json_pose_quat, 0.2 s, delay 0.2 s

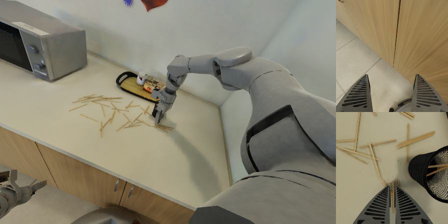R 545 -419 40, 0 0 -100, 49 -87 0, 11. L 455 224 -176, 53 -2 -85, -2 -100 1, 119. Base. Head -33 45. Camera 60 -10 641, 57 -54 -62, -45 -84 32
{"right": {"position": [0.545, -0.419, 0.040], "rotation": [0.001, 0.967, 0.255, 0.001], "gripper": 0.011}, "left": {"position": [0.455, 0.224, -0.176], "rotation": [0.010, 0.962, -0.008, 0.274], "gripper": 0.119}, "base": [0.000, 0.000, 0.000], "head": [-0.583, 0.789]}

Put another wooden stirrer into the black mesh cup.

{"right": {"position": [0.548, -0.417, 0.038], "rotation": [-0.001, 0.966, 0.259, 0.002]}, "head": [-0.583, 0.788]}
